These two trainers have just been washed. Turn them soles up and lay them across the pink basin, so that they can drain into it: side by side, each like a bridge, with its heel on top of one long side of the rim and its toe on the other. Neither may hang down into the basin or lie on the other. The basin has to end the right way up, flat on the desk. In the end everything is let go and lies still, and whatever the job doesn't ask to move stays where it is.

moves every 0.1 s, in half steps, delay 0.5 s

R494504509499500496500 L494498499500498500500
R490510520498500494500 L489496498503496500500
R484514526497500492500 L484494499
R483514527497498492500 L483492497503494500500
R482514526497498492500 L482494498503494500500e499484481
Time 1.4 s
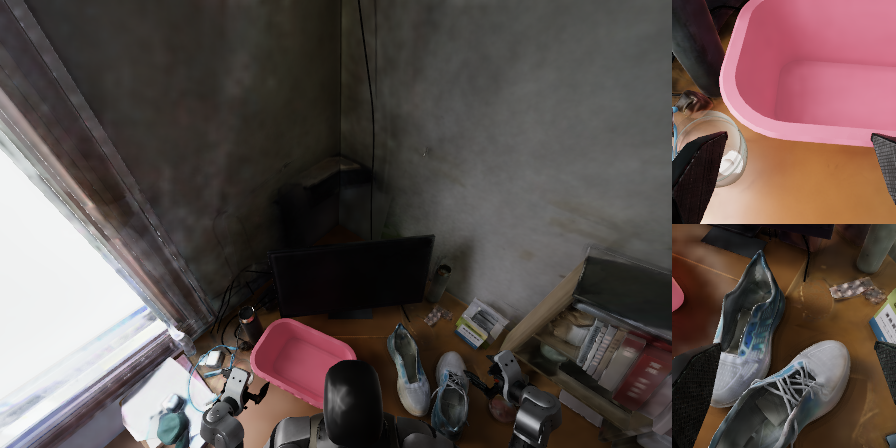C546 R595712322460557572589504545083e587700257 L440734320530559575593498464082e442730255

R483514527496498491500 L482492498504494502500e498482480
R481514528496500491500 L484490499506496501500
R485512523497500492500 L487488502506496501500
R485514521 L486492501
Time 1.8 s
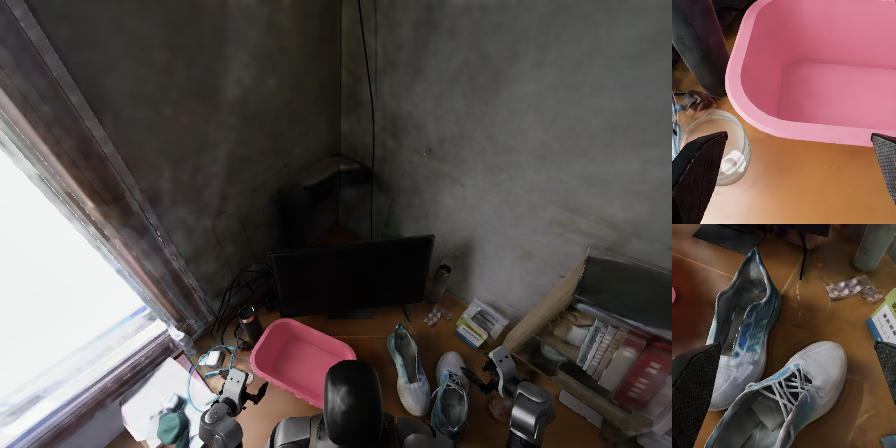C546 R593714325464560571589501545083e587700259 L438734320529558576594498466082e442730254

R485516521498498494500 L484494499504496502500
R483516525498498494500 L482492498504494502500
R482518526497498492500 L480492497504494502500e499488488
R482518526498500494500 L480492497502494503500e499486488
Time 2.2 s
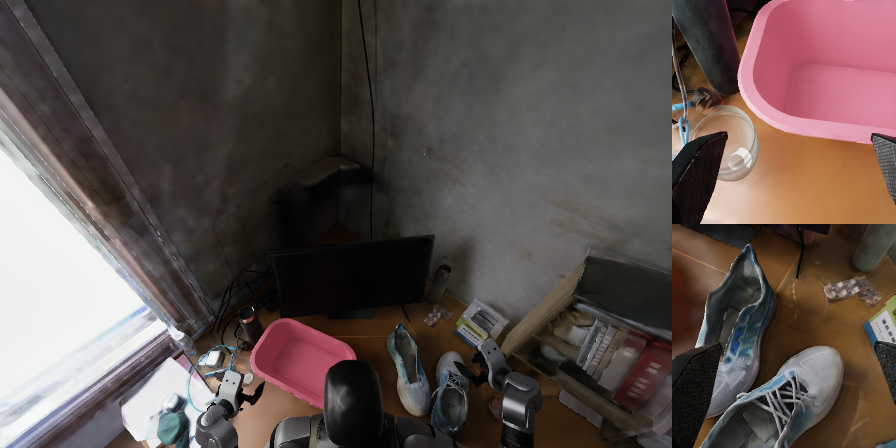C546 R591716330467564570589497545083e588700261 L435733319527556578595497469082e442728253

R483518525498500494500 L483490497504496502500
R483518525500498493500 L483488500504494502500
R487514519498498494500 L484492499504494502500
R485516521499498496464 L484492499504496502500
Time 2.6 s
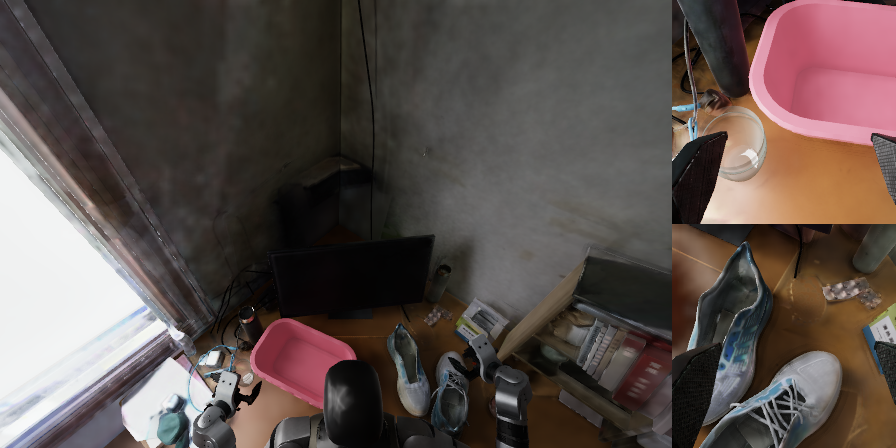C546 R589719334469565569589493546083e589700263 L433732319525555580596498472082e442728252

R484516522501500494464 L483492500504496502500
R482520523501500494477 L482490498504494502500
R482520523500498493495e502488513 L482490498504494502500
R482520523500498493500e501486514 L480490497502494503500
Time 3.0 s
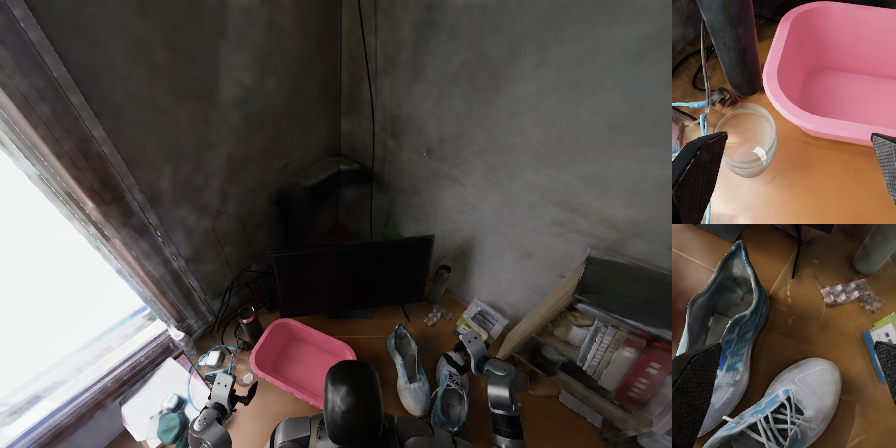C546 R586722338472568568588490546083e589700266 L430731319523554581597498474082e442727251

R482518523 L479490498504494502500
R482518523502500496500 L479490498502494503500
R485514521 L484492499502496503500
R483516517502500496500 L484492499502496503500
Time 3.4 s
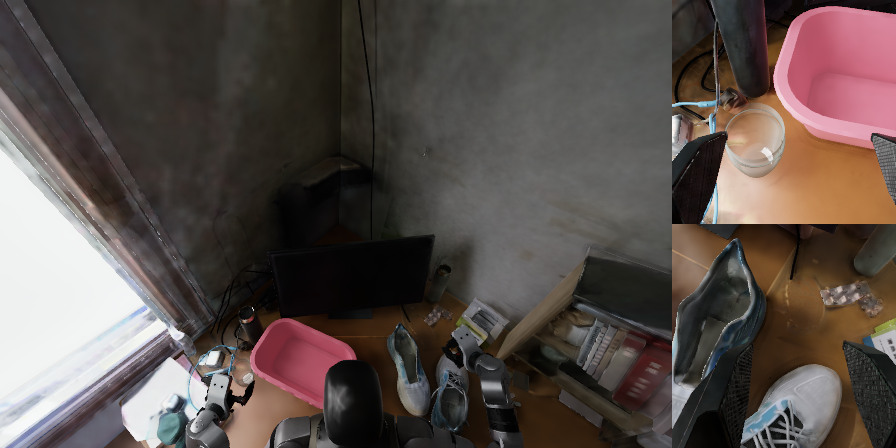C546 R584726342475569568588487546047e590699268 L428730318521552583597498477082e442727251

R482516516501500494500 L482490498504494505500
R478518518503500493500 L479490498504494505500
R478520518503502493500 L479490498504494505500
R478522518 L478490496502494503500e498490494
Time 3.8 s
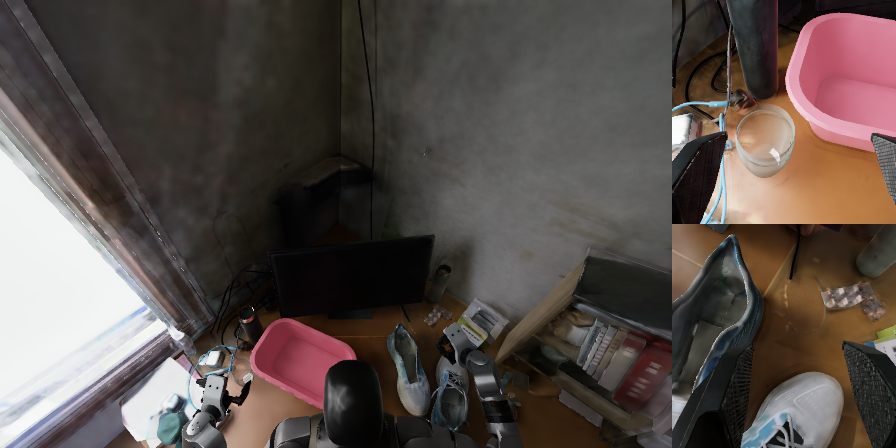C546 R581729345477570567587484546047e590697271 L426730318519550584598497480082e442727251

R477522516502502496500 L479490498502494503500e498490494
R478520518502502496500 L482490498504494502500
R481514514 L487490499504496502500
R480514507502504496500 L484488499505496504500
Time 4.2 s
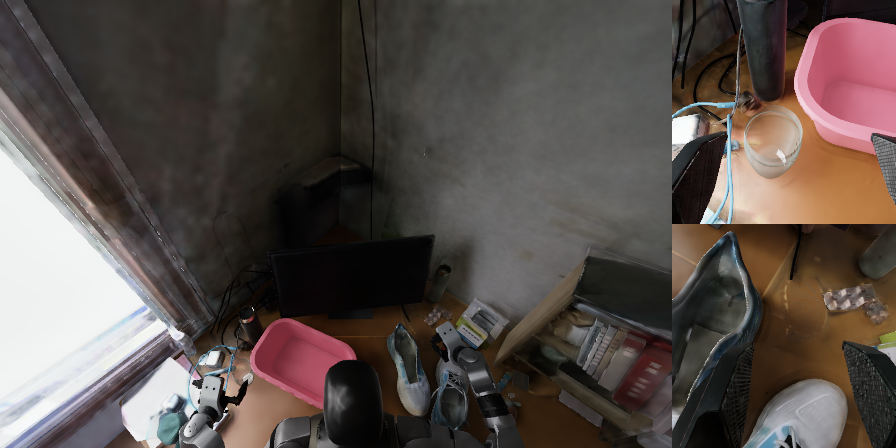C546 R579733348481571568587480545047e590696274 L423729318517549586598497483082e442727251

R477516502503508493500 L482488498504494502500
R473516500503510493500 L480488500504494502500
R474516502501508494500 L482488498504494502500
R477514499502508496500 L482488498505494504500
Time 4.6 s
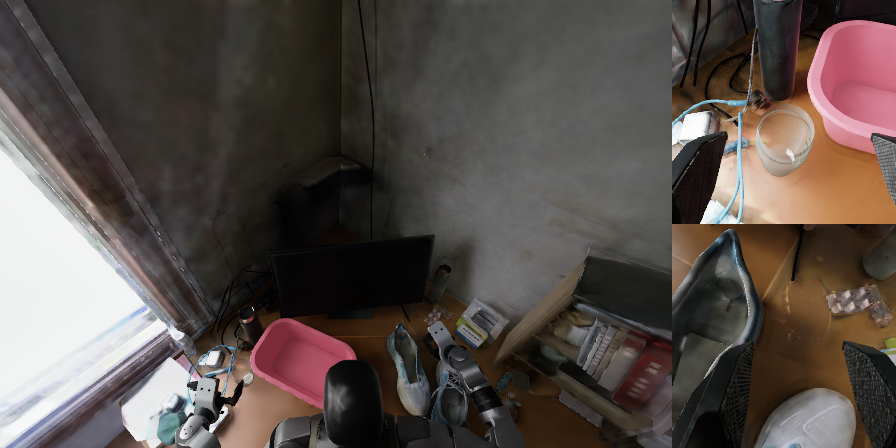C546 R576737350484572568587477544047e590695276 L420728317514548587599497486082e442726251

R480512500502508496500 L482488498504494505500
R480510500503508498500 L483490497504494505500
R481508501503506498500 L483490497502496503500
R487504502 L489492498
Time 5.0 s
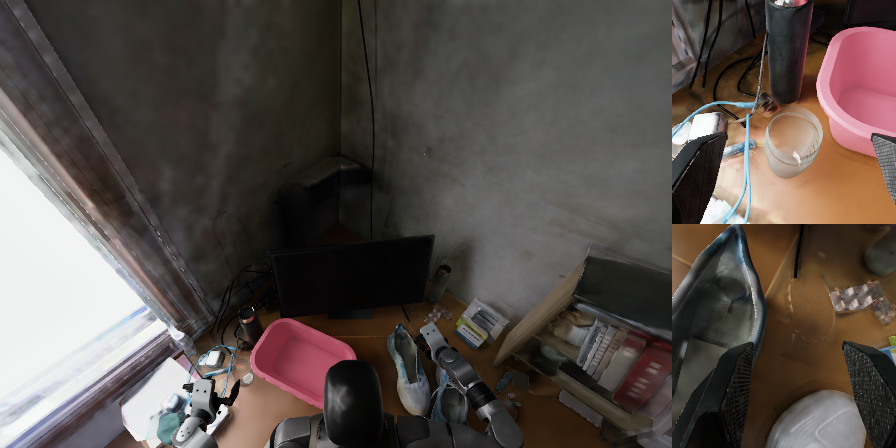C546 R572741350491572569588473539047e590693279 L418727317512546588599496489082e442726251

R490502500502506499500 L487492499502496503500
R490500497502506499500 L487490499501496504500
R489500495502506499500 L486490498501496504500
R489498495502506499500 L486492498501496504500
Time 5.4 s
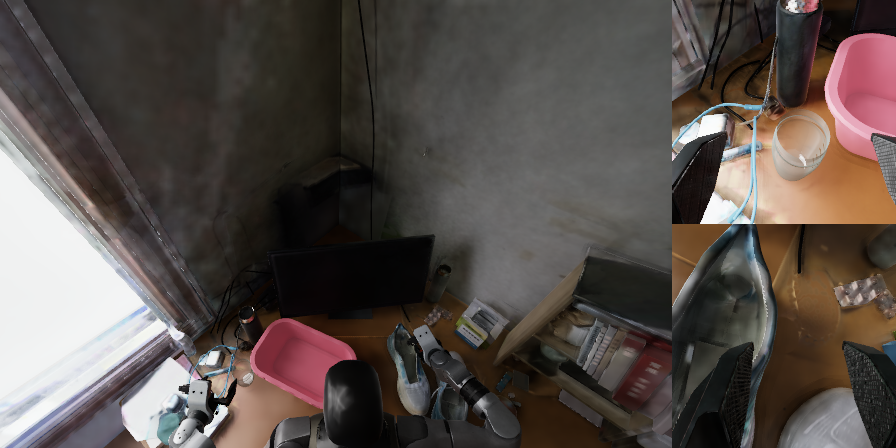C546 R569743350497572569588470536047e589690282 L416726317510544589600497491082e441726251

R489498495502506499500 L486492498501496504500
R489500495502506499500 L487492499501496504500
R491502494 L487492499501496504500
R494502495500504497500 L489492498501496504500
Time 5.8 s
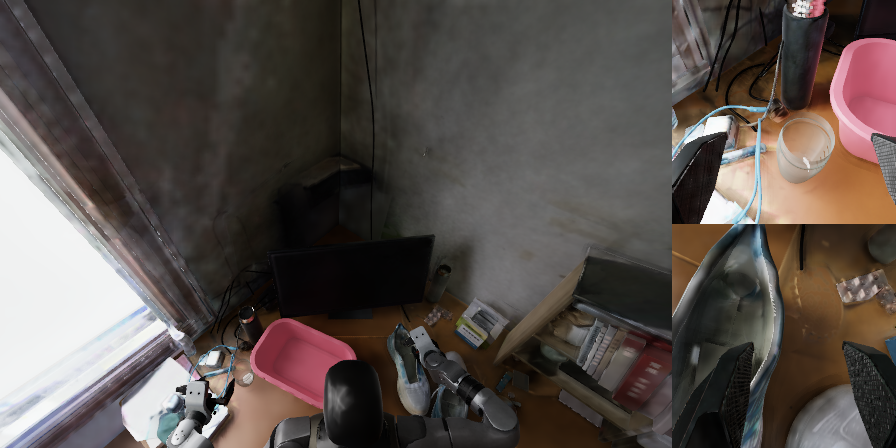C546 R568744349500572569589469533047e588688284 L414726317509543590600496492082e441726252

R494502495502506499500 L489492498501496504500
R494502495499506498500 L489492498502496506500
R492502496500506500500 L487492499502496506500
R494502495 L487490499502496506500
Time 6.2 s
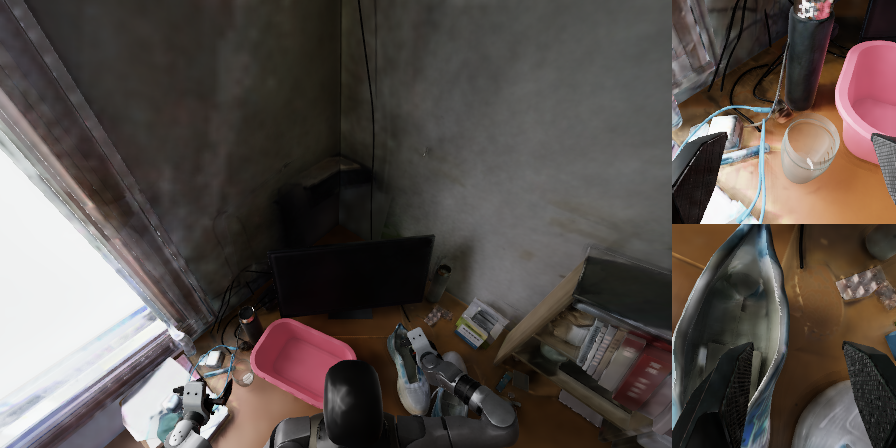C546 R566744348503572569590467530047e587686285 L413726317508542590600496494082e441726252

R494502495502506499500 L486492498501496504500
R494502495502506499500 L487492499
R494502495499506498500 L487492499501496504500
R495500496 L490492500
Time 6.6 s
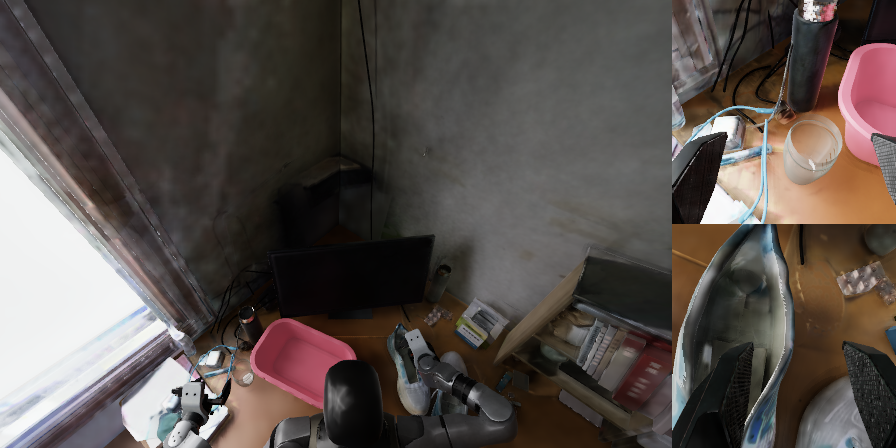C546 R565745347506572569590466528047e586684287 L412725316506542591600496495082e441726252

L492492499
L493494497
L494494499
L494494499
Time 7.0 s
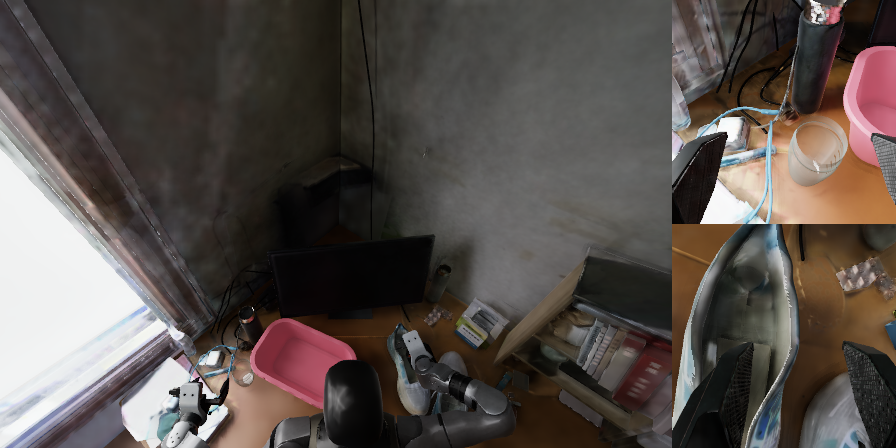C546 R564745346509572569590465525047e585683288 L411725316505541591600496496082e441726252

L494494499
L497494500
hold
hold
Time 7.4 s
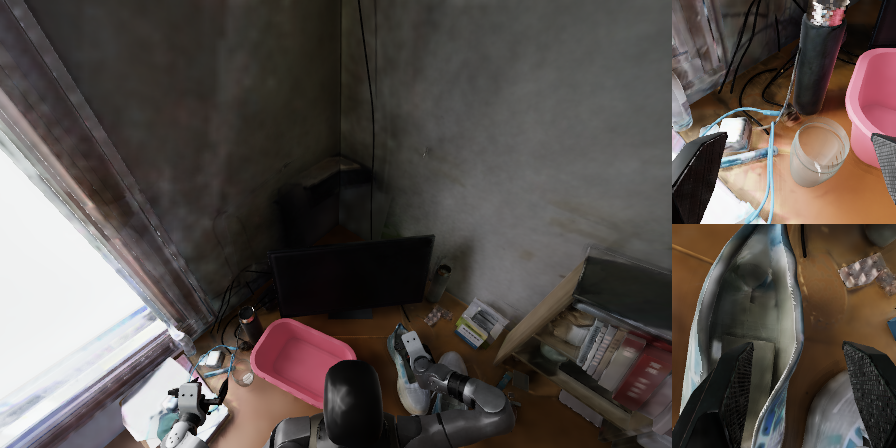C546 R564745345510572568590465525047e585682289 L410724316504541591600496497082e440726252

hold
hold
hold
R503498500502502499500e502502499
R513496501503504498500e506506491
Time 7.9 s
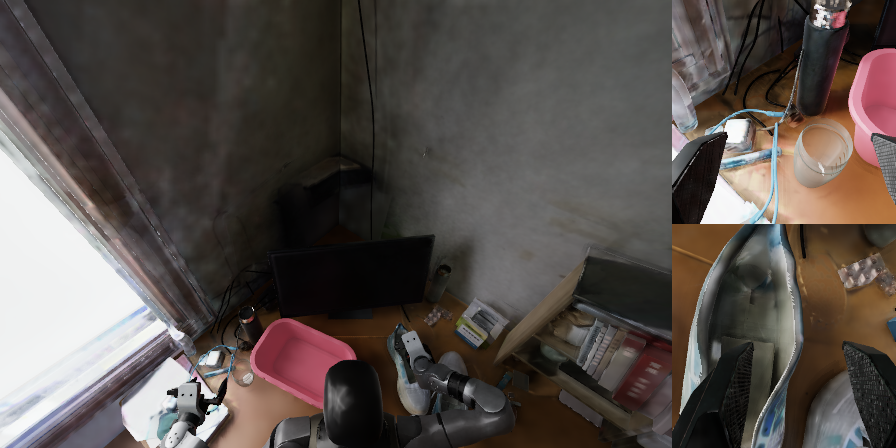C546 R564745346510572569590465524047e585682289 L410724316503541591600498497082e440725252

R522494499503508498500e512514482
R529494496502508496500e517522475
R530500493499508496500e518532474
R523498498501506494500e518540480
R510502500e516548488
R497524490492498499500e515556497
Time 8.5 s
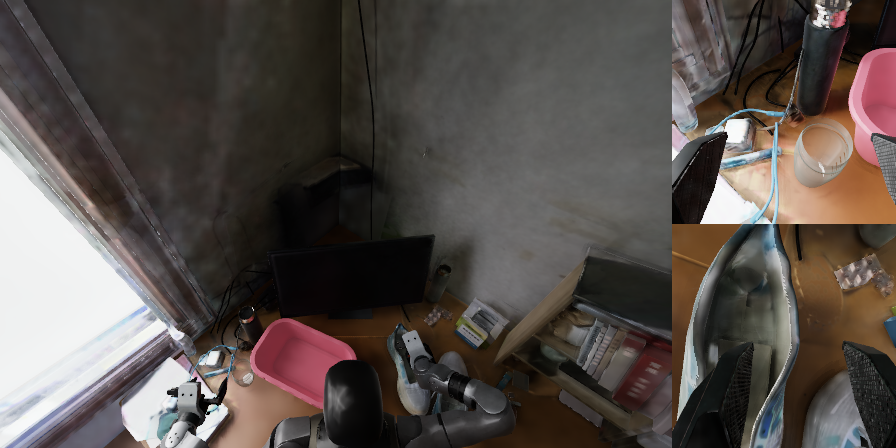C546 R565744346511571570591465521047e586684287 L410724316503541591600498497082e440725252

R494546477482494496500e508548504
R484526495490490497500e504544509
R483516500494490495500e502534513
R492514496494492495500e500520507
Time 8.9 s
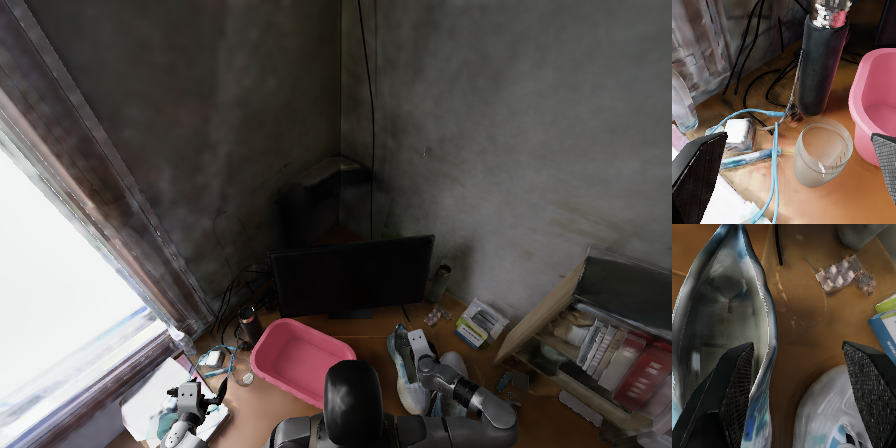C546 R567740349513566574592465515047e588690284 L410724316503541591600498497082e440725252

R499508496496496495500e500508503
R505504496
hold
hold
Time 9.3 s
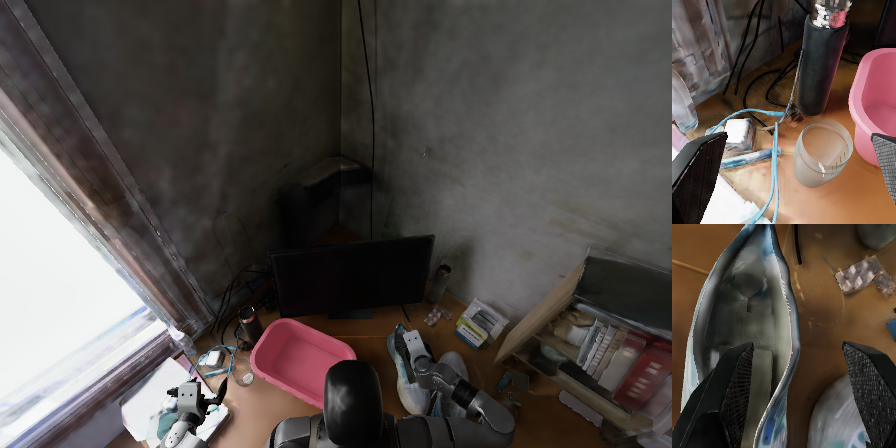C546 R563745347509571570592467522047e590698285 L410724316503541591600498497082e440725252

hold
hold
hold
hold
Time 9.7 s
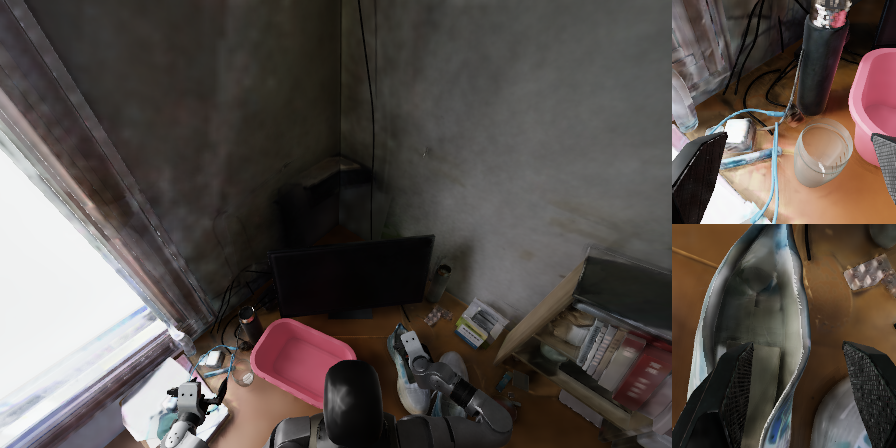C546 R563747346508572569591466524047e590700286 L410724316503541591600498497082e440725252

hold
R511526512499504498500
R524552522498506497500
R527568527496506495500
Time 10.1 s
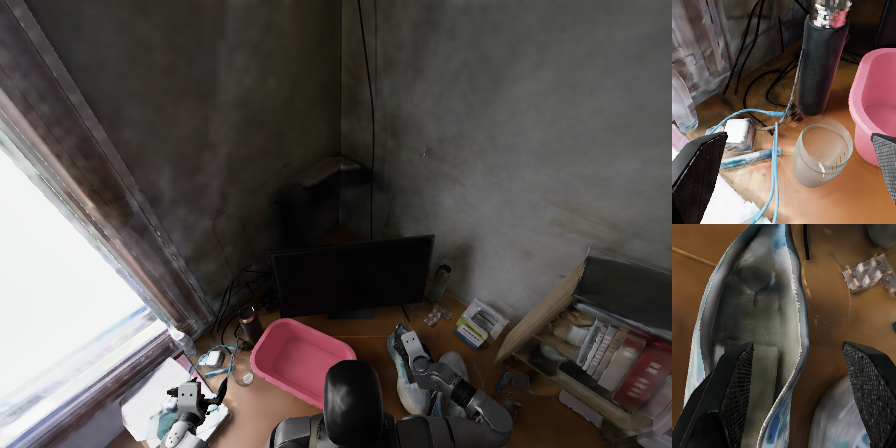C546 R563747346509572569591466524047e590701286 L410724316503541591600498497082e440725252

R529572523496502495500
R521556519
R517540517
R507520510502500499460
R499506506502500499460
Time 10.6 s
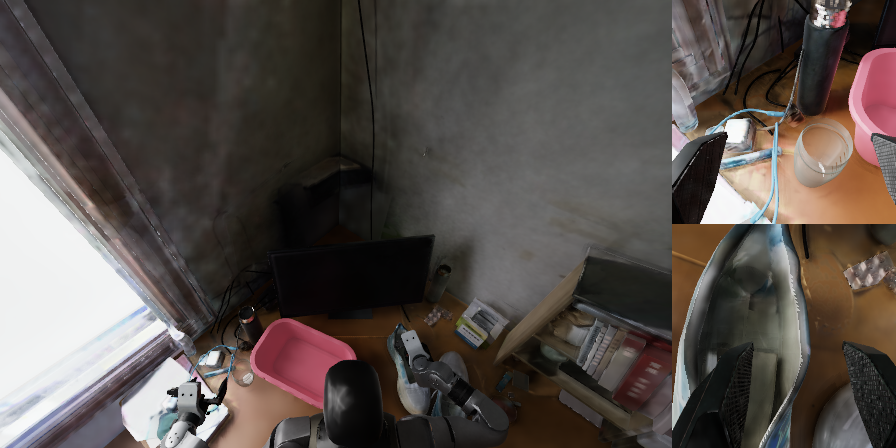C546 R566753349511572568591465522047e589706287 L410724316503541591600498497082e440725252

R494498505503498500468
R494496505501498502485
R494498502501498502488
R494498502500498500488
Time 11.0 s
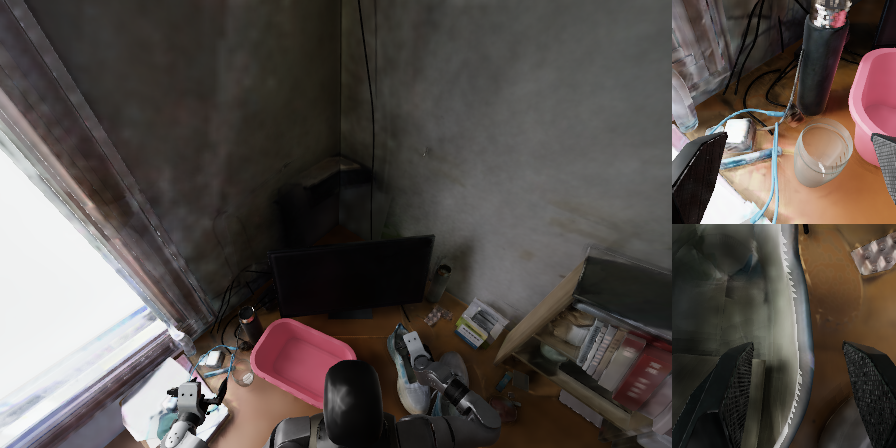C546 R569762351513573567591464522033e588712288 L410724316503541591600498497082e440725252

R494498502501498502488
R495474504504500502490
R495450504508500501490
R500430510523502498490
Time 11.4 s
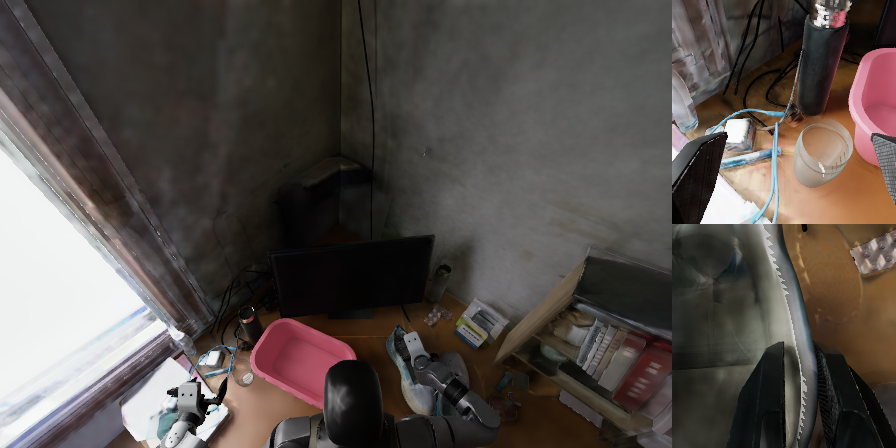C546 R569762352513573567591464522014e588712288 L410724316503541591600498497082e440725252

R503424515539504496490
R503422518547506493490
R500414524555504490490
R494412526555502487490
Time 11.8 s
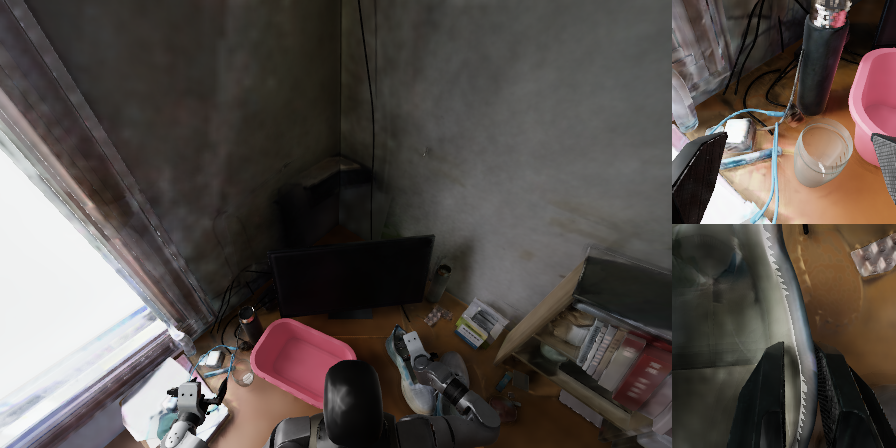C546 R569759352512572568591464522014e589711287 L410724316503541591600498497082e440725252

R495416521554502486490
R487420517552502482490
R487426512549502479490
R480434507546500474490
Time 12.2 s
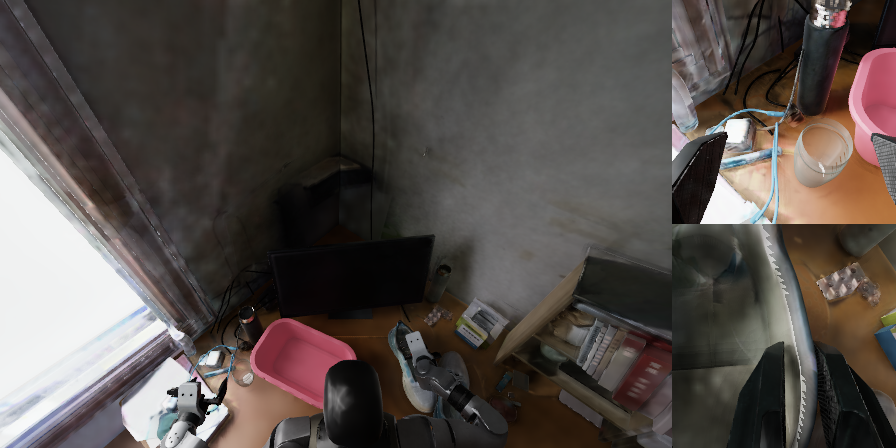C546 R569749353516556581590457511013e590708284 L410724316503541591600498497082e440725252

R478440504543500471490
R471448501540498466490
R469458498537498463490
R465470496532496459490
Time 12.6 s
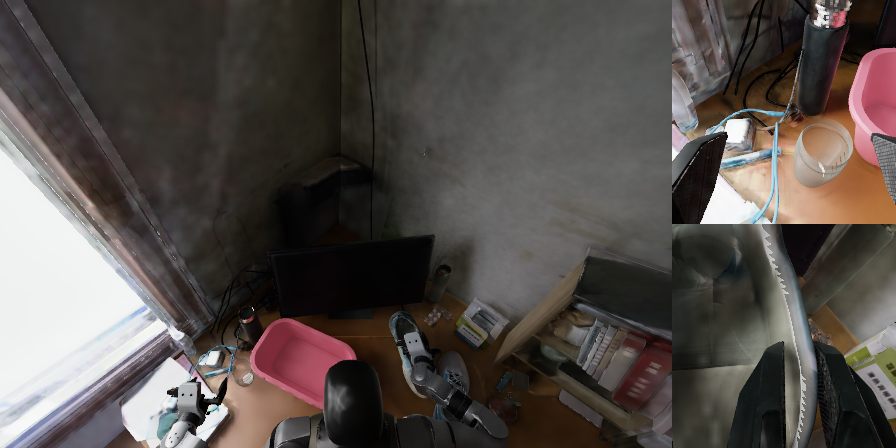C546 R568737356521529593585447497013e589711283 L410724316503541591600498497082e440725252

R461476494528496457490
R459486490523496454490
R459494488519496452490
R459504488516494451490
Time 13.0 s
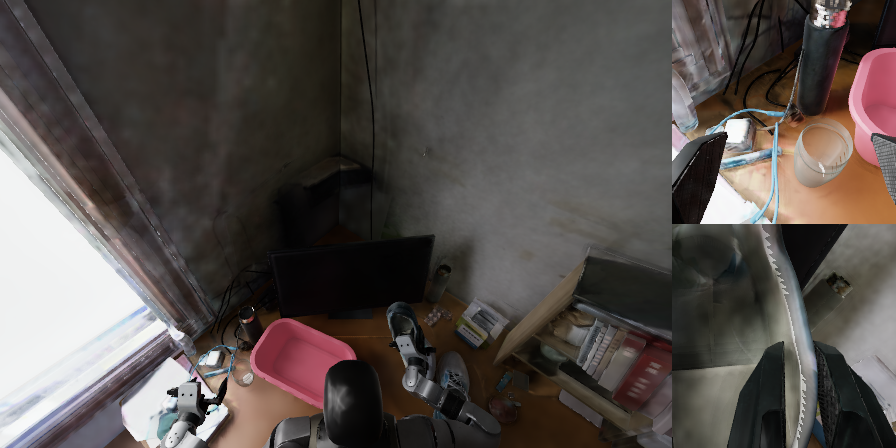C546 R563729357523503597574435485013e587716285 L410724316503541591600498497082e440725252

R459510488514494451490
R459516488509494451490
R459522488506494451490
R462526488504492450490
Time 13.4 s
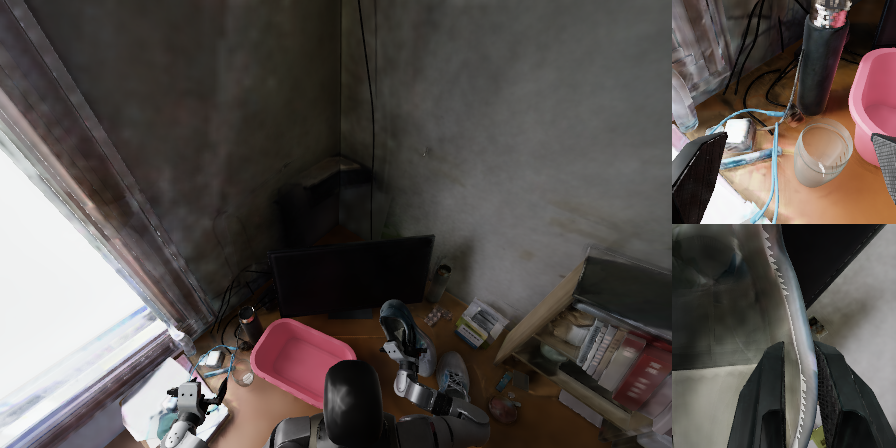C546 R556727357517486597557420479013e585721290 L410724316503541591600498497082e440725252

R463530490504490450490
R466536490502490452490
R467542492498488452490
R473542493496488456490
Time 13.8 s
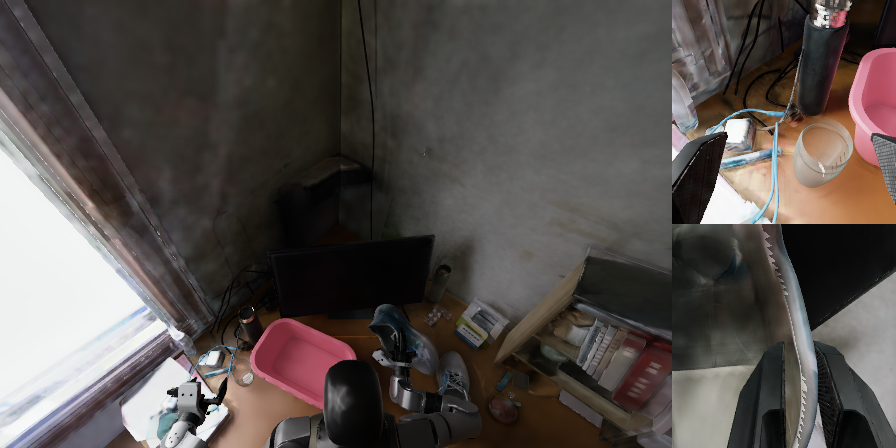C546 R549731355507479598533408478013e582724294 L410724316503541591600498497082e440725252

R476536495496488461490
R481530494498490470490
R486514495500494480490
R490510497501494484490
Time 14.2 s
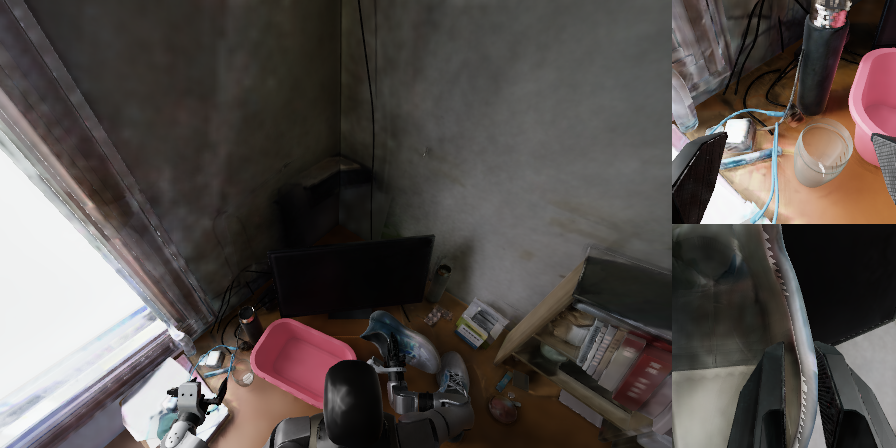C546 R542739354495481598509402482013e579726298 L410724316503541591600498497082e440725252

R490508497502494486490
R490508500502492486490
R492508499502494486490
R492504499502494489490
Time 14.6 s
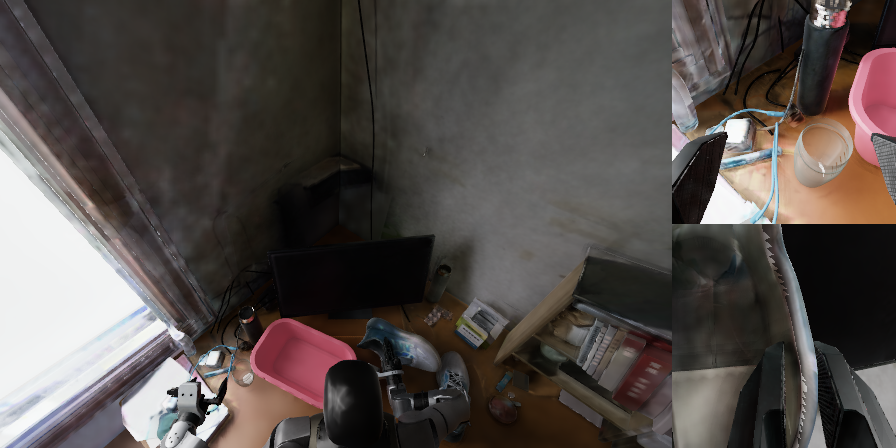C546 R540745353487488598491401486013e577726300 L410724316503541591600498497082e440725252

R492506499502494489490
R490504500502494489490
R492502499503494490490
R493498497505496494490e499504496
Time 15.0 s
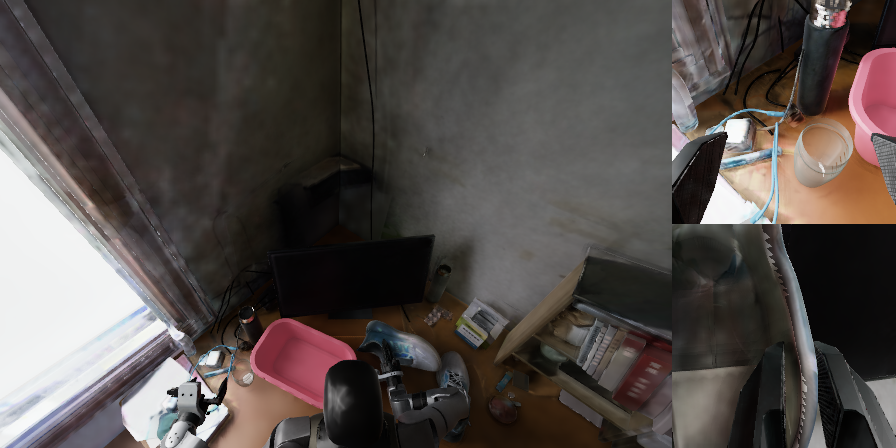C546 R539748353483491598484402488013e577726302 L410724316503541591600498497082e440725252

R494494499505496496490
R496490501506498498490
R496488501507498500490
R497488500507498500490
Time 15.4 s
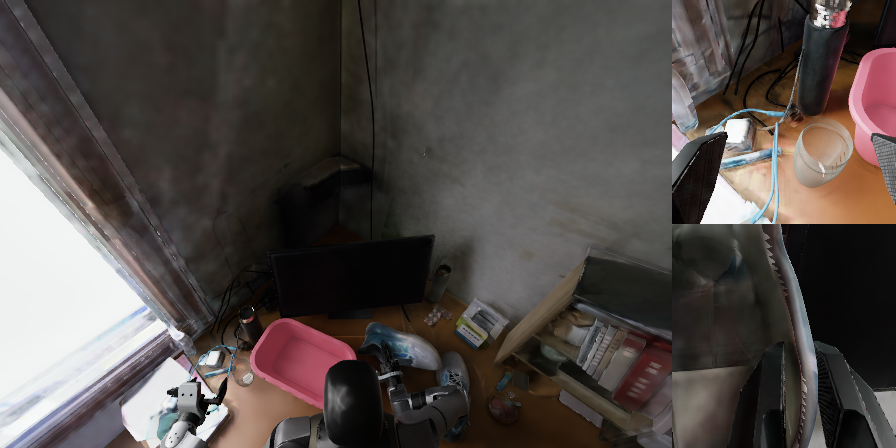C546 R538750353481494598479403490013e576726302 L410724316503541591600498497082e440725252

R496490498506498501490
R497496500
hold
hold
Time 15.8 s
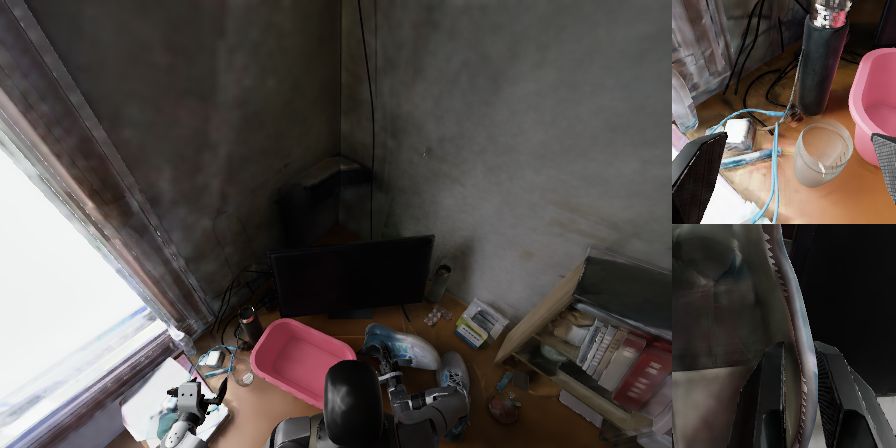C546 R538751353480495598477403490013e576726302 L410724316503541591600498497082e440725252

hold
hold
hold
R505506504499504516490
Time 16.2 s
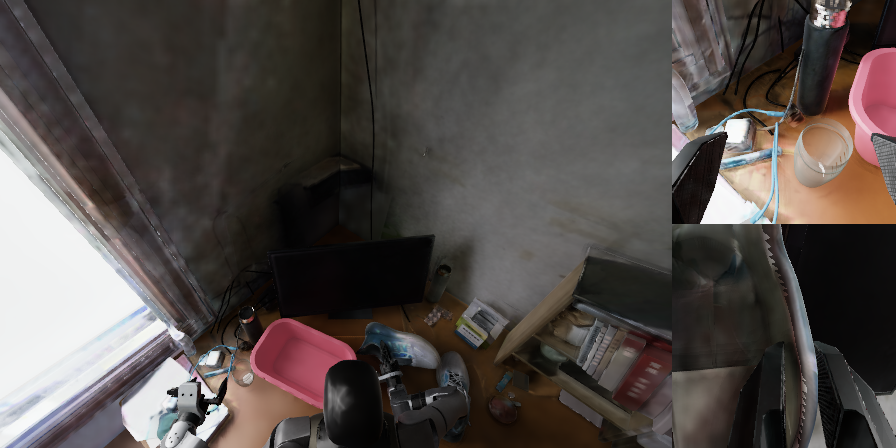C546 R538750353479492598478403488013e576726302 L410724316503541591600498497082e440725252

R510512510498508531490
R508518511498506528490
R507518510498504518490
R504512505500502507528
R502508503498502504528
R501506502497500502521
R500510500
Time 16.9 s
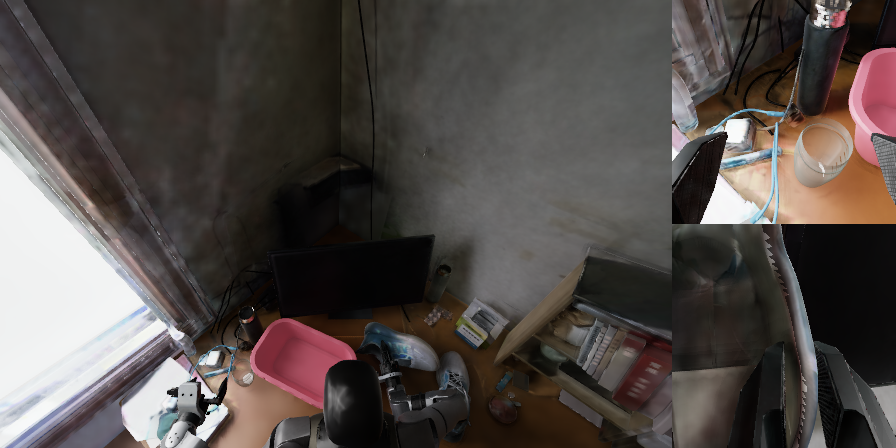C546 R538751354483490598489401488013e576728300 L410724316503541591600498497082e440725252

R502510499
R502510499
R502510499
R505512469497500500526
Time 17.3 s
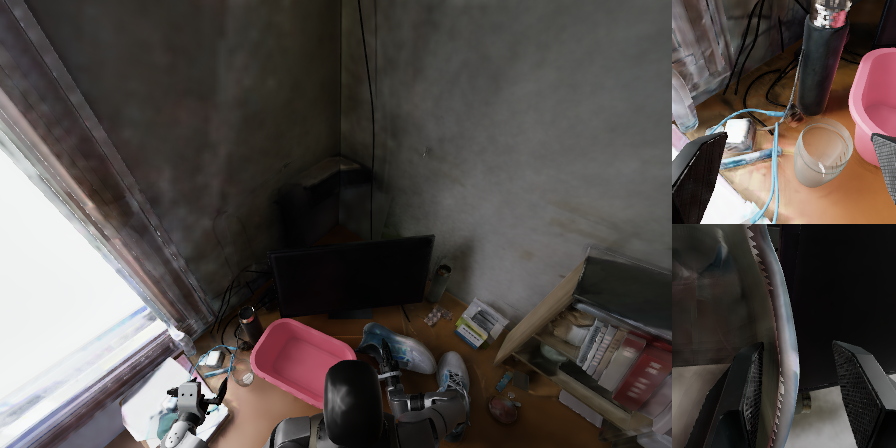C546 R539751355485487598492401486039e575729300 L410724316503541591600498497082e440725252

R508512440498500501526
R507506448500500500514
R504500448
R505502435
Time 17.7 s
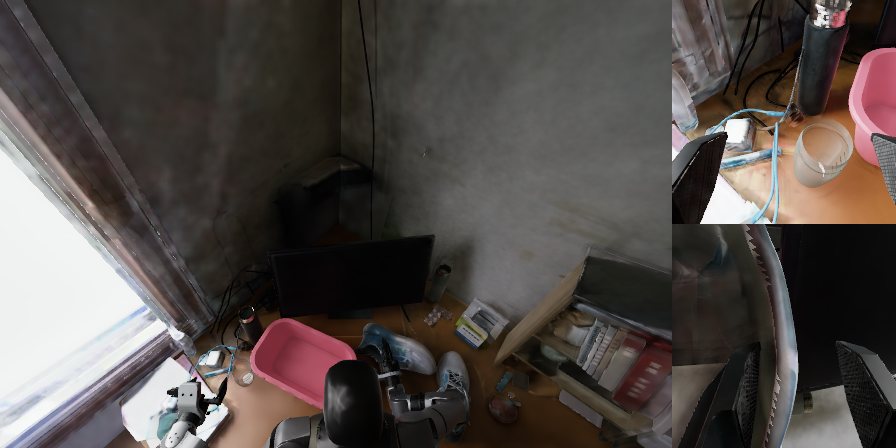C546 R539752355485489598492401487040e576729298 L410724316503541591600498497082e440725252

R505506445
R495504459496492498500
R490508463489486495500e514490478
R481514467478478494500e519478492
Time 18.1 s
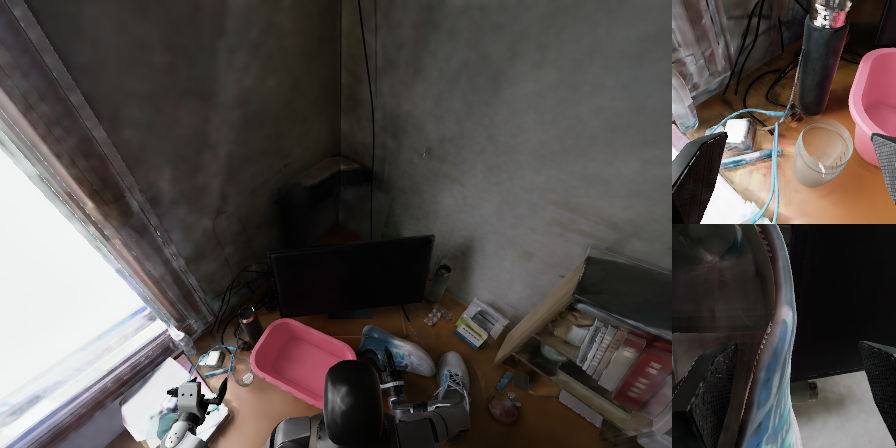C546 R541754346485489598493401488065e577730294 L410724316503541591600498497082e440725252

R472516478471472491500
R465516489467468492500
R467520485464470491500
R468522483460472492500
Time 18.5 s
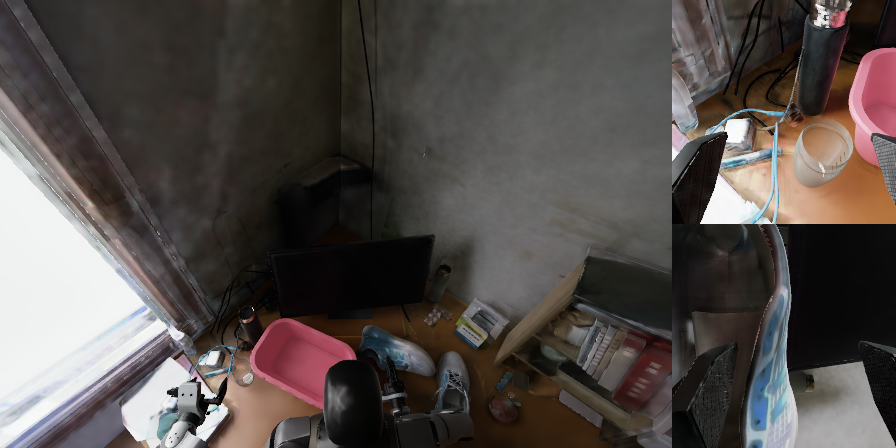C546 R541755338482492598491401491065e579729291 L410724316503541591600498497082e440725252

R468520483458472493500
R471518484458472493500
R471518484456472494500
R473518483456474497500
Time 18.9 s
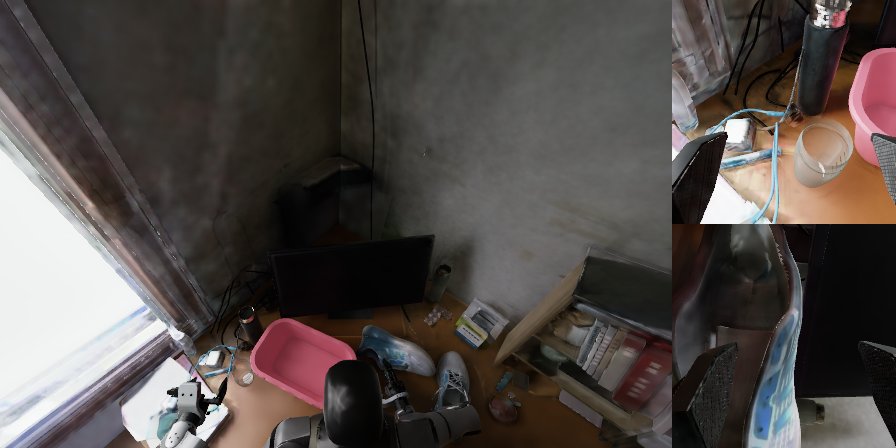C546 R537756337467509594484401504065e582723294 L410724316503541591600498497082e440725252

R474516484454476498500
R477514485450480499500
R479510488450482499500
R483504490448484500500
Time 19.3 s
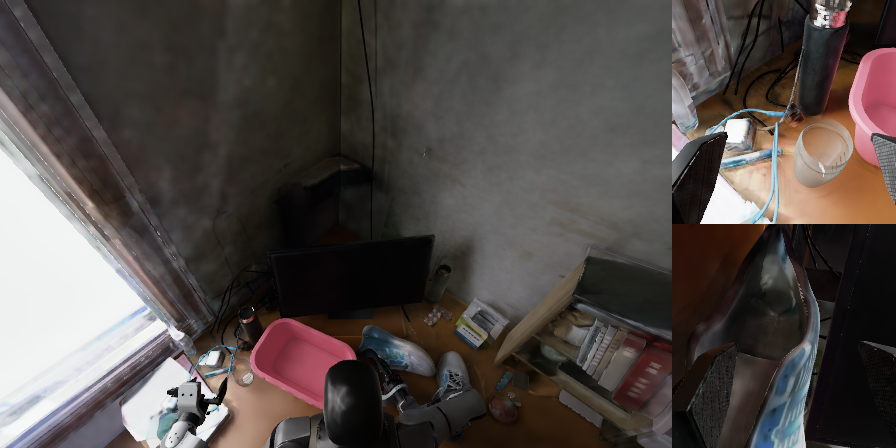C546 R533758337454531583477405522065e584713300 L410724316503541591600498497082e440725252

R486500495450486502500
R494496502450492502518
R495492504451496504518
R504486509452502502510
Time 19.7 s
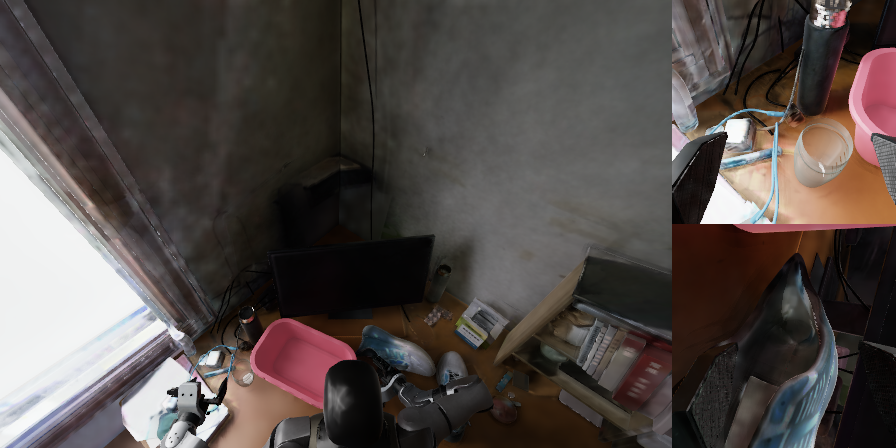C546 R530759337446551567471414542065e585702302 L410724316503541591600498497082e440725252

R509482513452506502500
R515478517455512503500
R517474520455516503500
R524474522457520502500
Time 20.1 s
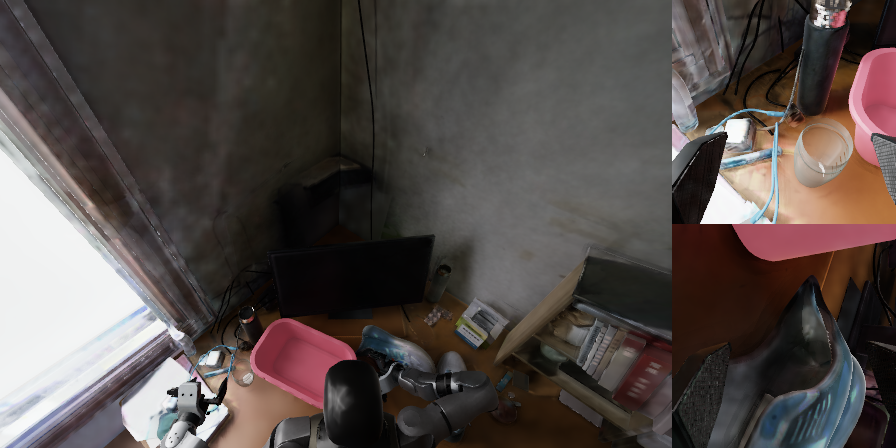C546 R529758338442568546467429563081e585695301 L410724316503541591600498497082e440725252

R528472524460522499500
R532472524462526498500
R534472523463528497500
R541474522464530494500
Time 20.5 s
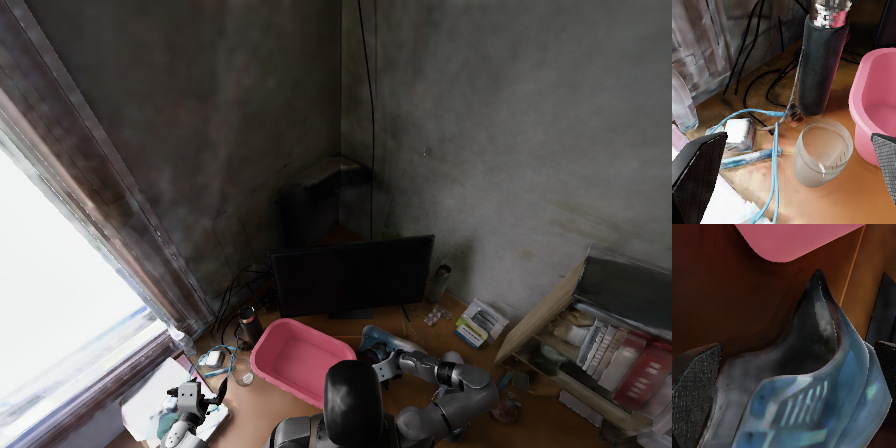C546 R532755339444578528470450581082e584691302 L410724316503541591600498497082e440725252

R544474523467530492500
R546476523469532491500
R547478520469532491500
R548480519470534489500
